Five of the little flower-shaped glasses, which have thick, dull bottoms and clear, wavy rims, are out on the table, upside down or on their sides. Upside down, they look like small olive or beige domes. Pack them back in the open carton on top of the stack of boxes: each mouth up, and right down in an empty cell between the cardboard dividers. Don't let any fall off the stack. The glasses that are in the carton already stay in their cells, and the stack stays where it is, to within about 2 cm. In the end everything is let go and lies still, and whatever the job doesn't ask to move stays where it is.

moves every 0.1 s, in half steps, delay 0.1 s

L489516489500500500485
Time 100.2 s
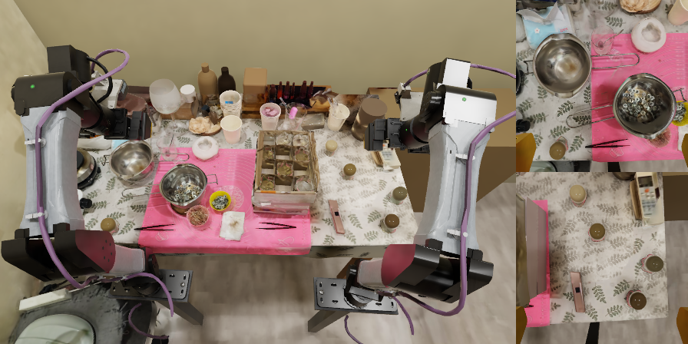C557 R581635356502589545600501495093 L426633365504588547600498495093

L475532479500500500485
L458554464498500502492
L448554457502500502500
L440564449492498508500
L435576445479494511500
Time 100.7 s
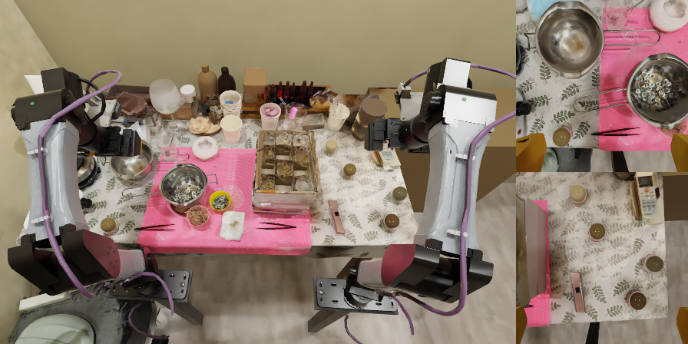C557 R581635356502589545600501495093 L417646357501592539600498501079

L429588440463492510500
L421598434451490510500
L417606432448490503500
L420616426444490495500
L431610432458496494500
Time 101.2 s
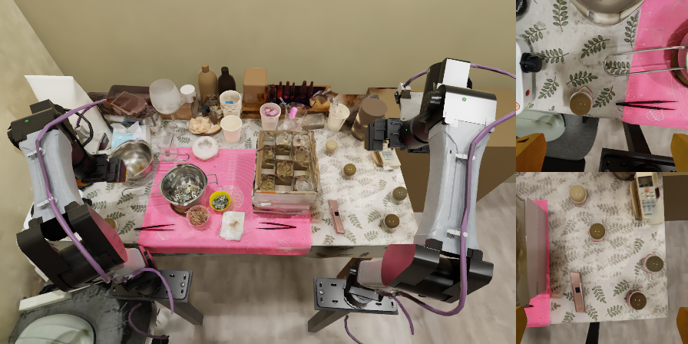C557 R581635356502589545600501495093 L402667345499599510599500511079

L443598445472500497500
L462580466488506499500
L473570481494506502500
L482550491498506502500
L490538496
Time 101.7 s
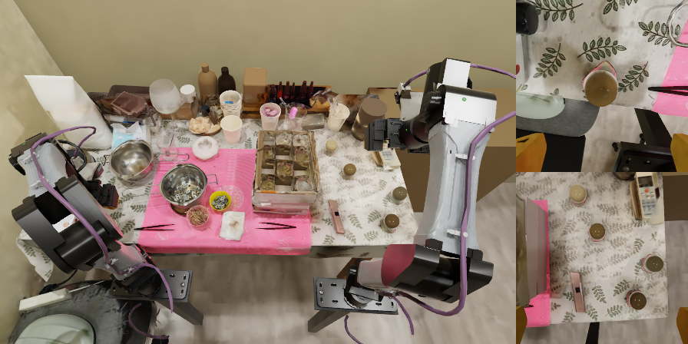C557 R581635356502589545600501495093 L395683338502600499599499512079

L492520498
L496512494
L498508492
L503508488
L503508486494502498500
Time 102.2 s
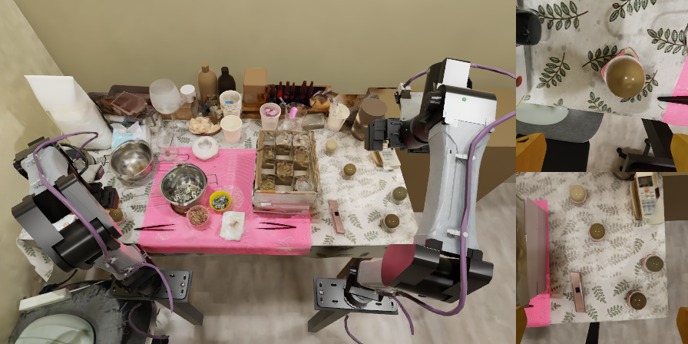C557 R581635356502589545600501495093 L394685340500600501599500511079

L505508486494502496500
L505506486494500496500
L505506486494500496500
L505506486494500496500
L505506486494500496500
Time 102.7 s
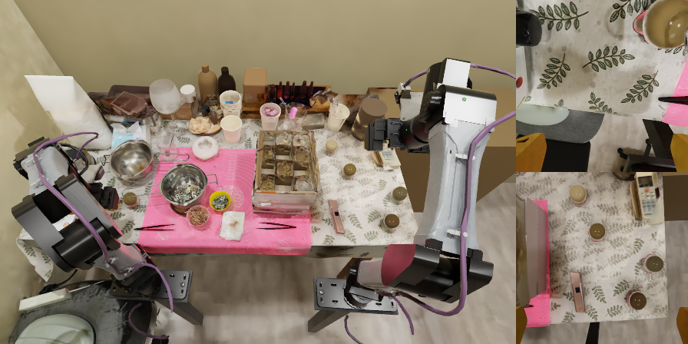C557 R581635356502589545600501495093 L394685340499600501599500511079

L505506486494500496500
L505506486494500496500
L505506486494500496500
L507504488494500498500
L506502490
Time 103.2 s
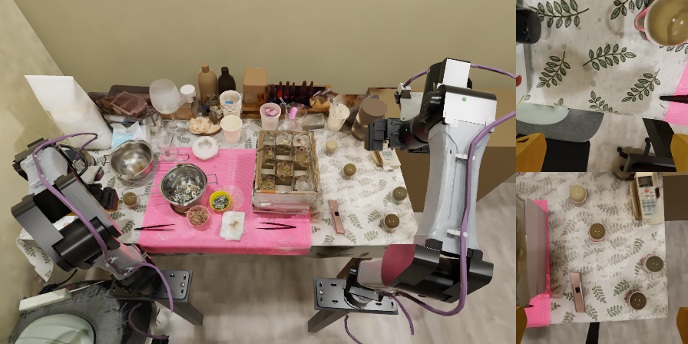C557 R581635356502589545600501495093 L393686339500600501599500511079

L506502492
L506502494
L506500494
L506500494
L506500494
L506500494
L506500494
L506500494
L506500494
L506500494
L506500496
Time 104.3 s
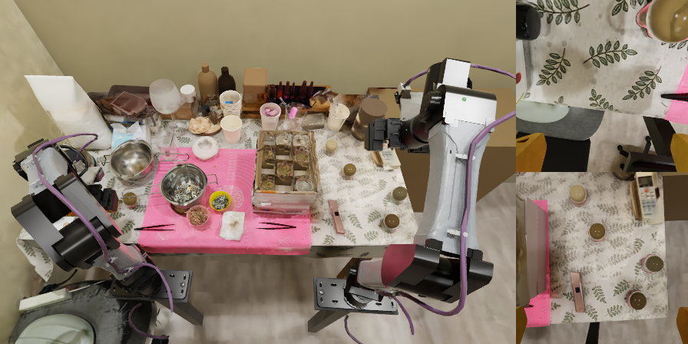C557 R581635356502589545600501495093 L393686338500600499599500511079

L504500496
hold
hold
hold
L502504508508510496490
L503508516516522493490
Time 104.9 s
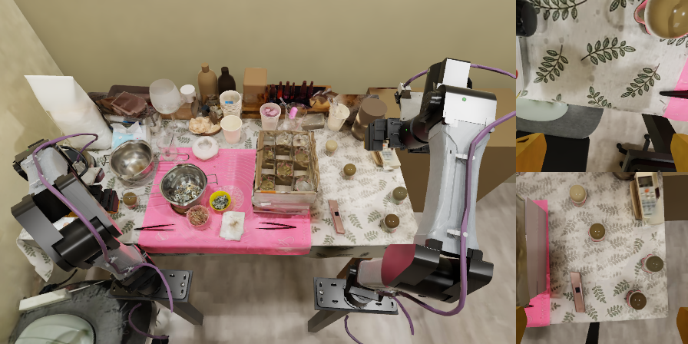C557 R581635356502589545600501495093 L394686338501600499599499511075

L504512530531538490494
L504514546543548486500
L503514560559562483500
L504514572569574481500
L506516574575582480500
